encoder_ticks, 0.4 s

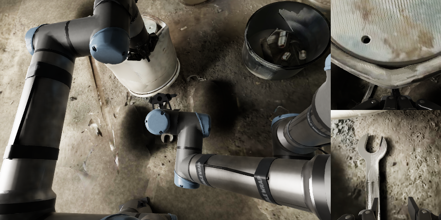R joints -23 -99 -128 -38 74 73, 372 29 51, 29 -3 -96, -12 -99 0, 46. L joints -106 -104 -79 -86 91 -33, 540 17 295, 3 1 -100, 29 -96 0, 0. Camera 137 -46 847, 32 10 -94, -28 -94 -19
1781,925,590,1615,2888,2876,46,840,870,1149,1070,3084,1671,0

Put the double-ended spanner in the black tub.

1784,845,632,1652,2888,2878,46,842,870,1150,1073,3087,1670,0
